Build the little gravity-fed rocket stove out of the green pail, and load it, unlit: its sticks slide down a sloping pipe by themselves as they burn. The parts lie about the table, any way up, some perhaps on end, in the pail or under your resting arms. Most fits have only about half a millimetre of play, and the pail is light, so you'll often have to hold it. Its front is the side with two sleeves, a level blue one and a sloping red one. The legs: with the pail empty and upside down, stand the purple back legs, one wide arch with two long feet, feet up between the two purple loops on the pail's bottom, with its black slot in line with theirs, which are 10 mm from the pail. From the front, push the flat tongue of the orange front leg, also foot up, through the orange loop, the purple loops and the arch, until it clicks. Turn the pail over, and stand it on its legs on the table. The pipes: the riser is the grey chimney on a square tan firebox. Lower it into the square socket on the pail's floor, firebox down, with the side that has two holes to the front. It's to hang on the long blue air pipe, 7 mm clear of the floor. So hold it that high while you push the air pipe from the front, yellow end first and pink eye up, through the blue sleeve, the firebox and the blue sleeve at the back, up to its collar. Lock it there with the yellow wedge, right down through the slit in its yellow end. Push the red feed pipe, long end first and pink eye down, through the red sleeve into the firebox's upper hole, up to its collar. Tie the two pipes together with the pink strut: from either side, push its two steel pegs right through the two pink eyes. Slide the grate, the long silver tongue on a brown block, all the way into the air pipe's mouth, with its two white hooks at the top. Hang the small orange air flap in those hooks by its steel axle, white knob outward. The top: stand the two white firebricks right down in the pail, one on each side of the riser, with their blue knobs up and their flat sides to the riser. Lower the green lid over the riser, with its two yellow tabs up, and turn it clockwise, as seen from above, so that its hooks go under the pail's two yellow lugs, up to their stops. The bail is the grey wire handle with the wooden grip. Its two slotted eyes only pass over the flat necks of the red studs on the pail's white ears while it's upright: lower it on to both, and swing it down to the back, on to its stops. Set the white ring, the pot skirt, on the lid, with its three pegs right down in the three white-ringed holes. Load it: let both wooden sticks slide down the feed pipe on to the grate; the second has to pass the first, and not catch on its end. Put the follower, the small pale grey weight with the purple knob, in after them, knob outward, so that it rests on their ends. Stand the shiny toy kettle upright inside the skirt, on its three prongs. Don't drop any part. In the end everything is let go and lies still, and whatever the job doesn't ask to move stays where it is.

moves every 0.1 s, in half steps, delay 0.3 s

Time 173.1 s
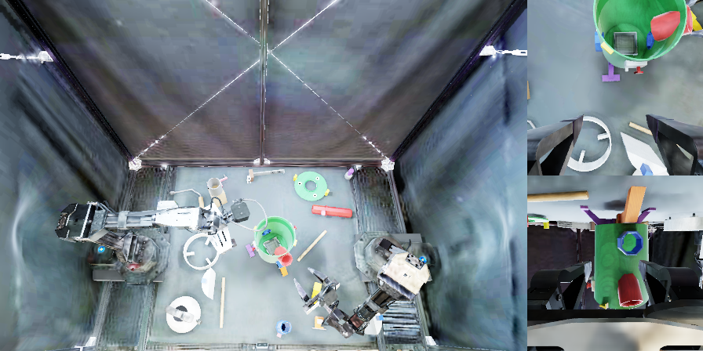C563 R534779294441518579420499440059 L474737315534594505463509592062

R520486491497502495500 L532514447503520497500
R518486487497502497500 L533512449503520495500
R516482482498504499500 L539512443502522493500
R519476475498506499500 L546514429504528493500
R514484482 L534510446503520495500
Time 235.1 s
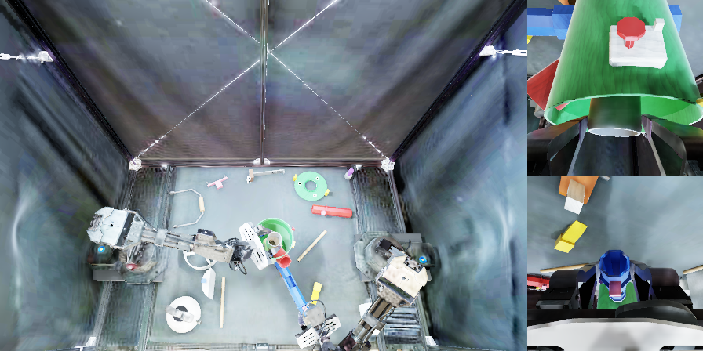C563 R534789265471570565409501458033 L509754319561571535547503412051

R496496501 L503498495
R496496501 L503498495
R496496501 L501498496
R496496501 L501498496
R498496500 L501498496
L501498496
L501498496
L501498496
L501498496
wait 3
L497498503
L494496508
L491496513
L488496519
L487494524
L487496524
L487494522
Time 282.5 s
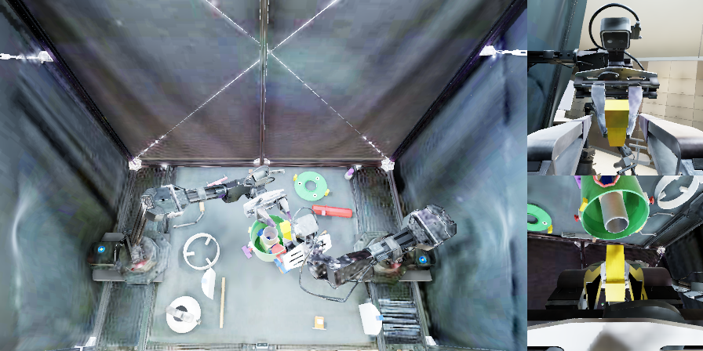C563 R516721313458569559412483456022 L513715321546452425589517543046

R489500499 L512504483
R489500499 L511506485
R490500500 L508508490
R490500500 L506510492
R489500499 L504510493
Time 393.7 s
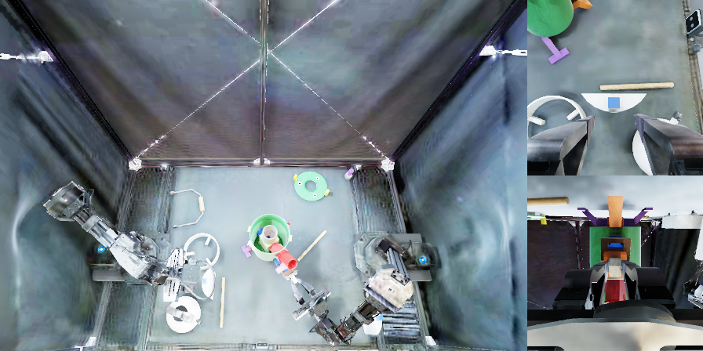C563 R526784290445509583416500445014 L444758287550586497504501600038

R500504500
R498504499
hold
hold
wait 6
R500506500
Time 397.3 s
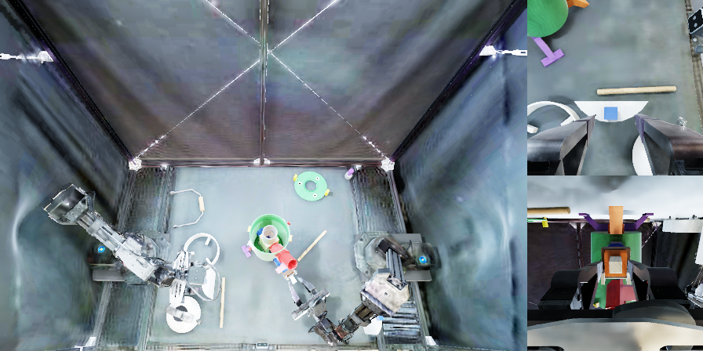C563 R526787291446508584416500446031 L448765286550586496505502600038

L507520504
L506514507
L503510505
L501506506
L499504504
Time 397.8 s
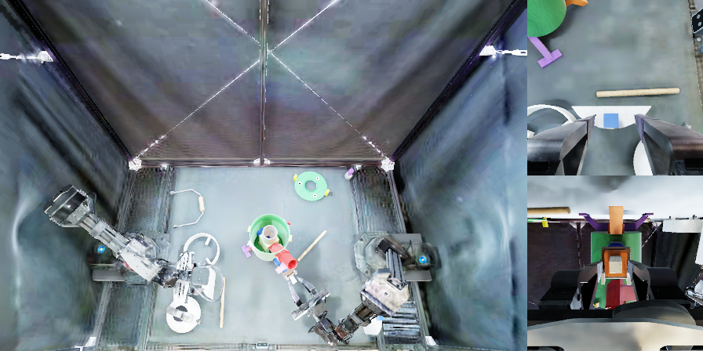C563 R526787291446508584416500446031 L449768286550586496505502600038

L499504504
L499504504
L499504504
L499504504
L499504504
L499504504
L499504504
L499502504
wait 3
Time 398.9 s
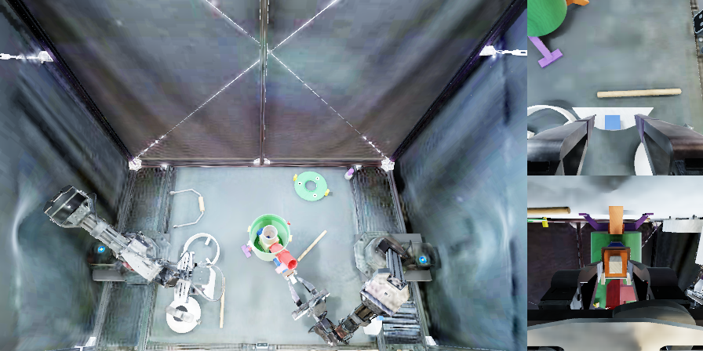C563 R526787291446508584416500446031 L449768286550586496504502600038

L500500500500500502462
L500500500500500502462
L501500498500500500476
L503498497500500498487
L501498498500500500487
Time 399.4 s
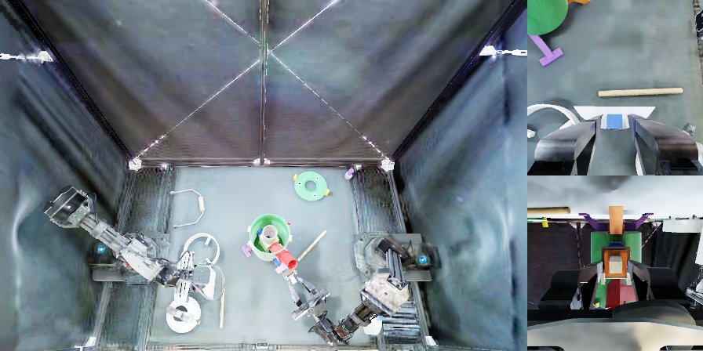C563 R526787291446508584416500446031 L449769287550587497504501600019

L501498498500500500487
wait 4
L503498497
L503496497
L501496498
hold
hold
R510498483
R520498466 L501498498
R542488438496498493500
R558478420493496487500
R574456422481494472500
R580438433472492460500
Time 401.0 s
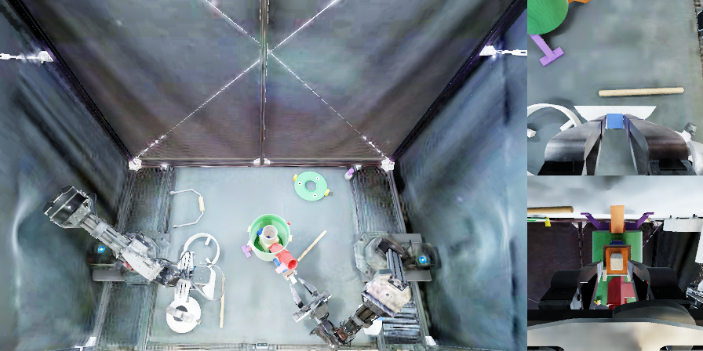C563 R528787288447509584415501447031 L449769287549587497504501600014

R586428446465488451508 L502478500
R587428454464482447508 L502454500
R592432457464474447505 L514416507499496496490
R595434458465470449500 L524388515499492494490
R599442457465462449500 L537376526499486494490
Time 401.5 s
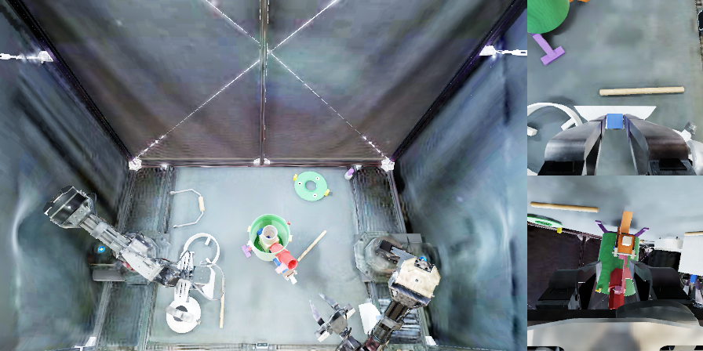C563 R546773273449540576423517439037 L449767287548588498504500600014

R603446456465458449500 L545374532499482494490
R605456458463452451500 L550378537499480496490
R605464460462448454500 L553382539501480496490
R606478464462444456500 L558384541499478496490
R605490468465444459500 L560386543499476496490
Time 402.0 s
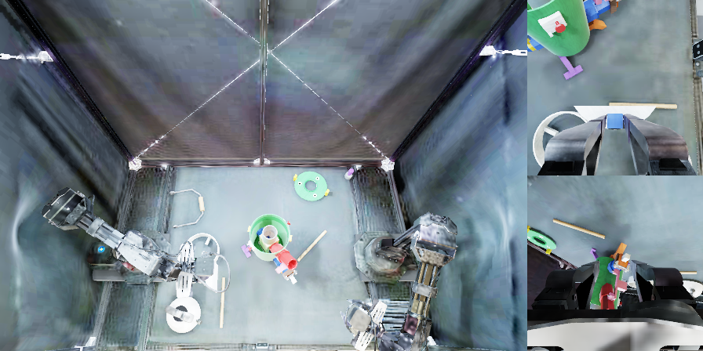C563 R565761265454573550449525417038 L456746291550587502496500600014

R584502473472454470500 L563390546499474496490
R565508478478464479500 L566394550499474496490
R550512484484472483500 L571400555499472496490
R544514485486474485500 L574406558499470496490
R534514488489480488500 L579420563499468496490
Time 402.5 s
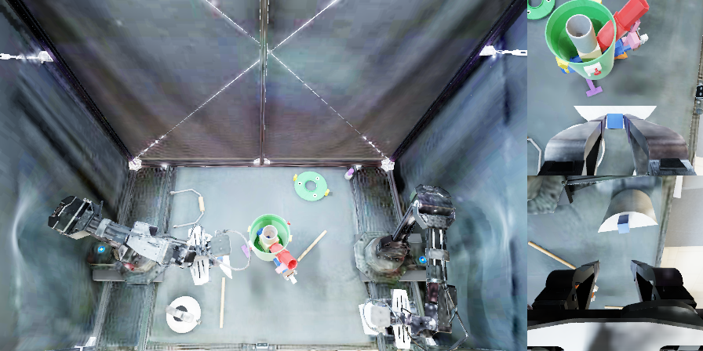C563 R586756259467594512491510401038 L469723299549587512478499598014

R526514487492484492500 L582430566499466496490
R516512490497490497500 L568452557497472497490
R508508490 L551466547497478497490
R504508491 L538476538497482495490
R502508491 L532482531497484495490
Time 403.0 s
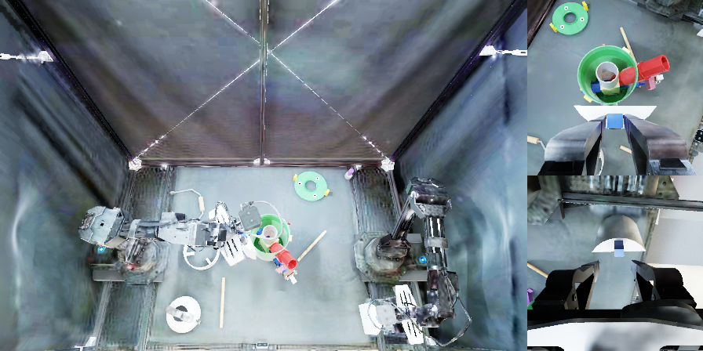C563 R594757258474597499506500400038 L487708310544587522457499590014

R502508491 L520488524499488494490
R502506491 L509494520499492494490
R502506491 L501490514499496494490
R502506491 L497486511
R502506491 L494488508
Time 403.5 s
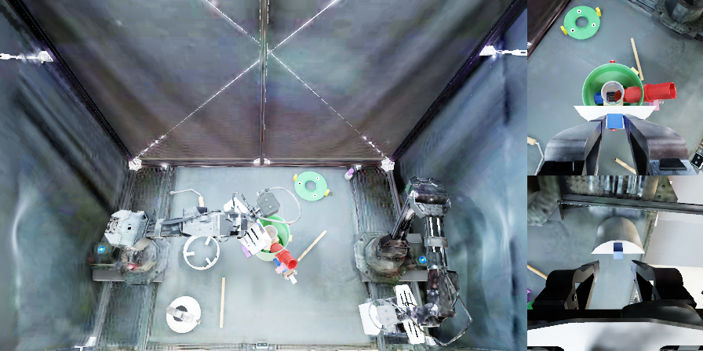C563 R594758258475597498507500400038 L496708316541588525447500585014

R502506491 L495486505
R501506494 L493486506
R501504494 L495486505
R501502496 L493484506
L493484506
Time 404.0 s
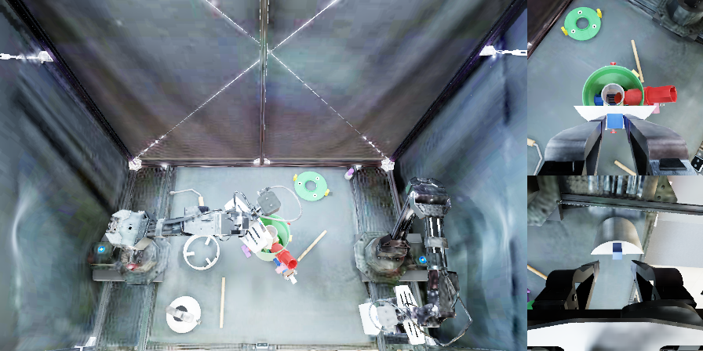C563 R594758258475597498508500400038 L497708317541588526446500584014

L493484506
L493484506
L493484506
L493484506
L493486506
L494486501
L496488501
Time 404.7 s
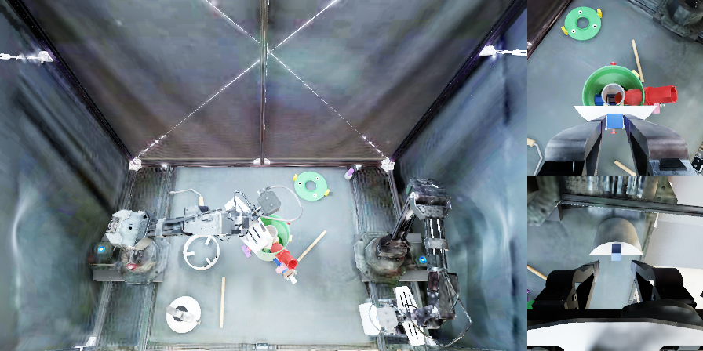C563 R595759257475597499509501400038 L497708317541588526446500584014

L496492501
L496492501
L496492501
L496492501
L496492501
L496492501
L496492501
L496492501
L496494501
hold
